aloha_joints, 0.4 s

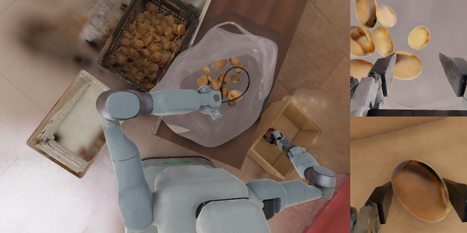R joints -62 16 -46 51 58 26 -20, 184 -648 31, 40 12 -91, 55 -83 13, 62. L joints -37 -78 83 -101 -14 26 49, 409 -128 360, 19 -25 -95, -48 82 -31, 53. Camera 308 200 1468, -1 -15 -99, -2 -99 15
[-0.648, -1.364, 1.451, -1.764, -0.252, 0.462, 0.848, 0.52, -1.074, 0.284, -0.807, 0.892, 1.018, 0.459, -0.349, 0.61]

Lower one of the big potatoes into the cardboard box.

[-0.646, -1.364, 1.450, -1.763, -0.251, 0.462, 0.849, 0.53, -1.075, 0.282, -0.807, 0.896, 1.015, 0.461, -0.344, 0.27]
